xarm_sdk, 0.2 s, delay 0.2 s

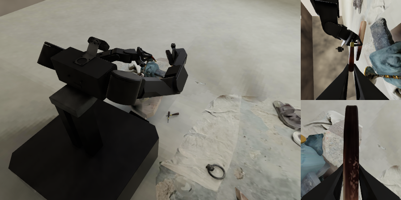R 669 -104 348, 40 39 -83, 69 -72 0, 33. L 532 2 444, 78 -58 -23, -14 19 -97, 13. Camera -464 -599 1190, 61 36 -70, 52 -85 1
right.set_servo_cartesian([669.0, -103.5, 347.5, -179.8, -34.2, 43.8])
right.set_gripper_position(284)
left.set_servo_cartesian([531.5, 2.3, 444.2, -103.3, 4.0, -127.4])
left.set_gripper_position(107)

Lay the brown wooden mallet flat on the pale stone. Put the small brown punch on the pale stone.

right.set_servo_cartesian([676.2, -84.9, 353.6, -179.9, -34.5, 43.2])
right.set_gripper_position(0)
left.set_servo_cartesian([539.9, -8.5, 452.0, -101.7, 6.0, -126.3])
left.set_gripper_position(0)
